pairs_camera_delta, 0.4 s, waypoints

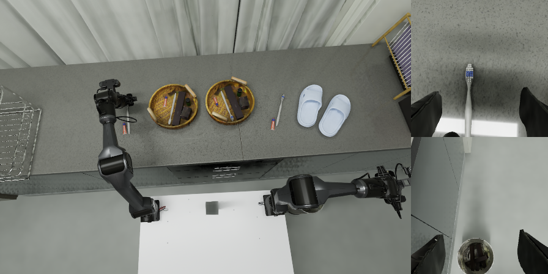R 695 187 830, 69 14 71, 15 93 -34, 60. L -384 -168 1042, -6 -15 99, 99 -16 4, 63. Camera 1017, -3 -33 -94

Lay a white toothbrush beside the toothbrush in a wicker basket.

R: position x=+0 y=+0 z=-1 rotation rx=+0.4 ry=+0.2 rz=+0.3 | L: position x=-16 y=+20 z=-9 rotation rx=-4.8 ry=+1.1 rz=-2.2 grip=+1
